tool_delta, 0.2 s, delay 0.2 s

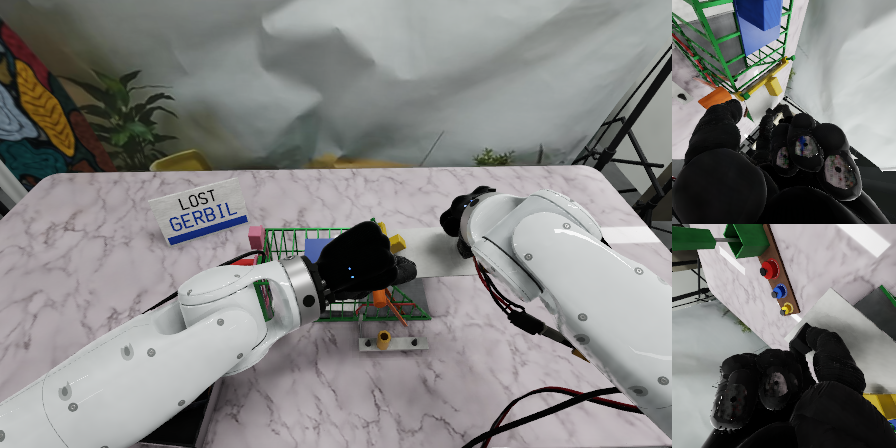R 227 452 385, 9 99 7, -6 7 -100, 16, tips 3 -134 194, -3 -167 192, 4 -124 128, 12 -119 122, 28 -129 114. L 70 425 308, 32 85 42, 75 -49 45, 33, tips -29 134 186, -29 176 185, -11 135 117, 3 131 110, 8 131 91. Camera 615, 1 73 69, 100 -1 0

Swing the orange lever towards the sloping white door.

R500500500500500500484t500500500i500500500 L477467508483507543503t501501500i501499500
